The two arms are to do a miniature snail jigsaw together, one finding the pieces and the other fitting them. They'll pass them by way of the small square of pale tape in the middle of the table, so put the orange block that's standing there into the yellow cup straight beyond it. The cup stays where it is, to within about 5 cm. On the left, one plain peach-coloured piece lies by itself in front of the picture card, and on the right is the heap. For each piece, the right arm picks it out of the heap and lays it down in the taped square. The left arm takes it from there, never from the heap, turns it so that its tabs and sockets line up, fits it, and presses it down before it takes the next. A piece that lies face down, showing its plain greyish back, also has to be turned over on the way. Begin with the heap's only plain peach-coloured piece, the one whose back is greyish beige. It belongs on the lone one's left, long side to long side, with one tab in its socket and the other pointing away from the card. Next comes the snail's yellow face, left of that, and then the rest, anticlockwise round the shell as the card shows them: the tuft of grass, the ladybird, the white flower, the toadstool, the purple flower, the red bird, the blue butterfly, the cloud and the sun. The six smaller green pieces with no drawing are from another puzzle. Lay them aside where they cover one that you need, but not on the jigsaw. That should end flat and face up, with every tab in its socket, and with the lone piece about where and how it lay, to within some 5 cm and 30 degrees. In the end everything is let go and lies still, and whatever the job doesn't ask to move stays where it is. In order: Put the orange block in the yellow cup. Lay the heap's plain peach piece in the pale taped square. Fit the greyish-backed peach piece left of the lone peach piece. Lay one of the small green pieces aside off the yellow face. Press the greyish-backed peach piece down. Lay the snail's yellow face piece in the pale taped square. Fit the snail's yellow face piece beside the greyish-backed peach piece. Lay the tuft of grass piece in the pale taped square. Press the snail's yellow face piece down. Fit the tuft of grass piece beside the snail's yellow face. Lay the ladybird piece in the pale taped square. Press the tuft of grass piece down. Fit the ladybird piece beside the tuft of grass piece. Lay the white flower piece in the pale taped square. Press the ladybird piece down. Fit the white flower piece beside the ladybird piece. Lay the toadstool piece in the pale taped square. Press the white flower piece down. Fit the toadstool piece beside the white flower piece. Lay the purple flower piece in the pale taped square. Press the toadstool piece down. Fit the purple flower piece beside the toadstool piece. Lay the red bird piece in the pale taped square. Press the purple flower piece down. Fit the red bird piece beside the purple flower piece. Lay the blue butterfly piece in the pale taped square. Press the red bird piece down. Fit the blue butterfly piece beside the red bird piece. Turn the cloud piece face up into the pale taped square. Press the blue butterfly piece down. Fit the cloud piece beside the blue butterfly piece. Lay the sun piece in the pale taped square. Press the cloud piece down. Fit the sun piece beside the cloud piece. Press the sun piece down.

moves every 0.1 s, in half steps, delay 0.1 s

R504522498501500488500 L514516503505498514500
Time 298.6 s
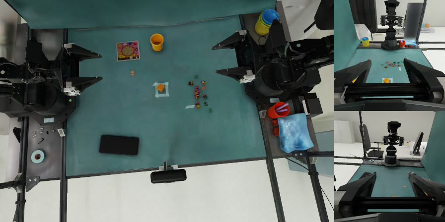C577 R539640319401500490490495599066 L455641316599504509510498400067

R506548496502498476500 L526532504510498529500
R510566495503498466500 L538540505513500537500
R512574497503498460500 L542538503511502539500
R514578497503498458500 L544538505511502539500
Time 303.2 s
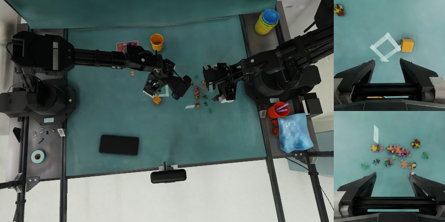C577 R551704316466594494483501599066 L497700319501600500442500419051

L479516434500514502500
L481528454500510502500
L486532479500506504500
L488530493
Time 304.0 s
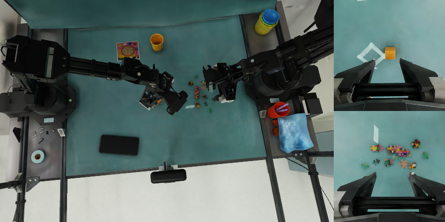C577 R551704316466594494483501599066 L495702309502600500436501423051

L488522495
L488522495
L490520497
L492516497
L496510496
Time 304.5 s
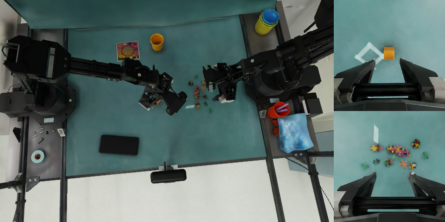C577 R551704316466594494483501599066 L494703309500600500436500423051

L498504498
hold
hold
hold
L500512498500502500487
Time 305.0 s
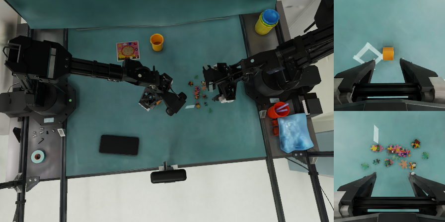C577 R551704316466594494483501599066 L493704309500600500435500424051

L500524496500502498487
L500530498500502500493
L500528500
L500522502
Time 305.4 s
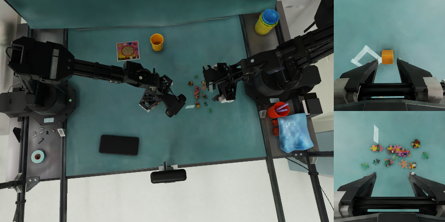C577 R551704316466594494483501599066 L493708308500600500435500424038

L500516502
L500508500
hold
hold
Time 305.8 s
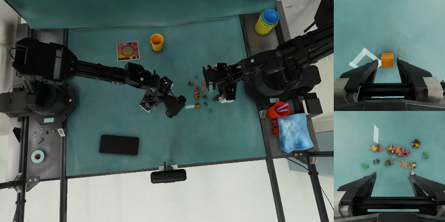C577 R551704316466594494483501599066 L493711308500600500434500425038

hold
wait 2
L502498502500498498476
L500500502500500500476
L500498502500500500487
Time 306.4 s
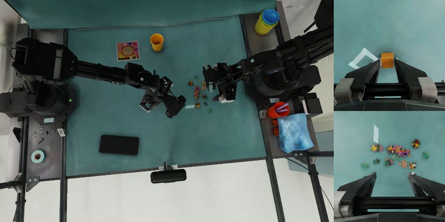C577 R551704316466594494483501599066 L493711308500600500434500425026

L500498500500500500491
L498500502500500500491
L500500502500500500491
L500490500
L502476500
L500452502
L504422504
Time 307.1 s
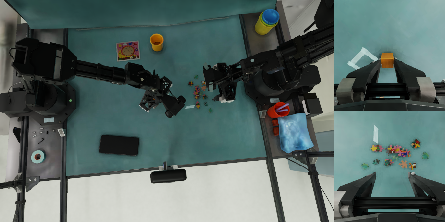C577 R551704316466594494483501599066 L492710308497600500434498425025

L511400535500494494490
L515394567501488492490
L512414605501490492490
L510434629501492492490
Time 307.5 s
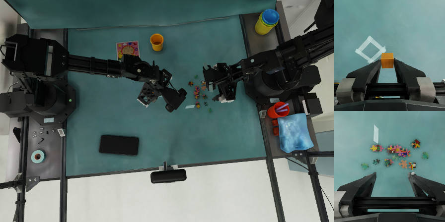C577 R551704316466594494483501599066 L492699314497600500436498423025

L510454637500494494490
L510464635500496494490
L508478633
L506488631500500496490
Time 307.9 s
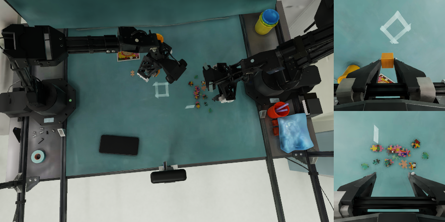C577 R551704316466594494483501599066 L493692336499600500437499422025

L506494633
L506494635500500498490
L505494619500502498490
L504492609
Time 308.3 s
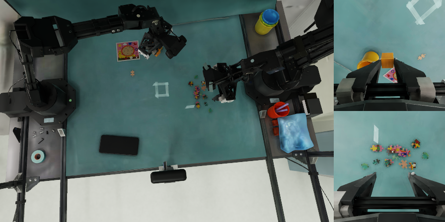C577 R551704316466594494483501599066 L493692361499600500435499424025

L504492581
L505490561500500496490
L505490535
L505490516
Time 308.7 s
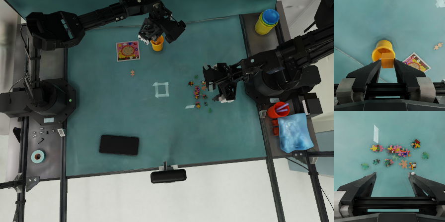C577 R551704316466594494483501599066 L494692371499600500435499424025

L506490506
L504490506
L504490506
L504492506
L503492508
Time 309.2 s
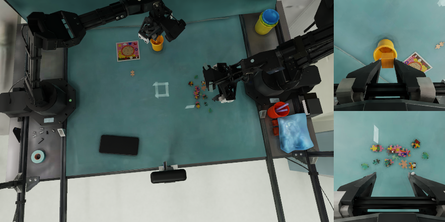C577 R551704316466594494483501599066 L494691372500600500434500425025

L502496506
L498498504
hold
hold
